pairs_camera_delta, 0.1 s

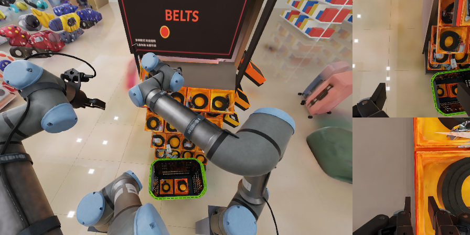R -9 -197 858, 34 11 93, -9 99 -8, 24. L -381 -48 645, 1 19 98, 100 9 -3, 88. Camera 1777, 1 -64 -77

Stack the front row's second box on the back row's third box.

R: position x=+0 y=+1 z=+7 rotation rx=+0.0 ry=+0.0 rz=-0.1 grip=-1
